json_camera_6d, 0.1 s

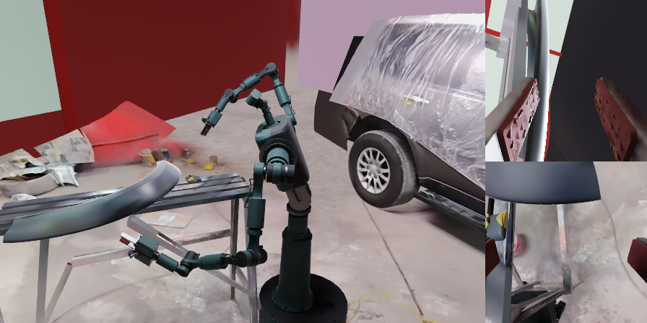R -227 -165 2137, -53 85 -6, -28 -11 95, 82. L -483 311 1485, -88 -48 3, 30 -61 -73, 34. Base. Head -4 55. Camera 1706, 0 -94 -34
{"right": {"position": [-0.227, -0.165, 2.137], "rotation": [-0.804, -0.517, -0.294, -0.278, -0.109, 0.954], "gripper": 0.082}, "left": {"position": [-0.483, 0.311, 1.485], "rotation": [-0.373, 0.633, -0.679, 0.305, -0.607, -0.734], "gripper": 0.034}, "base": [0.000, 0.000, 0.000], "head": [-0.070, 0.960]}

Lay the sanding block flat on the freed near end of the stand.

{"right": {"position": [-0.231, -0.135, 2.096], "rotation": [-0.823, -0.447, -0.351, -0.290, -0.200, 0.936], "gripper": 0.083}, "left": {"position": [-0.483, 0.311, 1.485], "rotation": [-0.374, 0.633, -0.678, 0.304, -0.607, -0.734], "gripper": 0.035}, "base": [0.000, 0.000, 0.000], "head": [-0.068, 0.959]}
